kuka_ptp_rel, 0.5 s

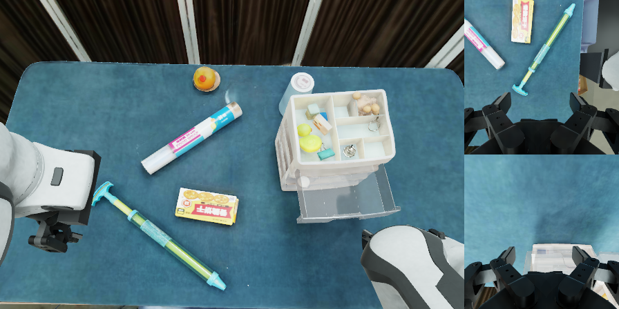R joints -11 -24 7 -175 59 170 64, 349 -327 160, 41 6 -91, -18 98 -1, 85. L joints 1 -40 0 -154 -1 113 46, 332 255 313, -1 -2 -100, -100 -2 1, 85. Camera 244 2 847, 35 1 -94, 6 -100 1

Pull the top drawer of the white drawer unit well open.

R: PTP_REL {A1 0.60, A2 0.08, A3 -1.36, A4 0.02, A5 -1.50, A6 -0.13, A7 0.75}
R: GRIP(85.0)
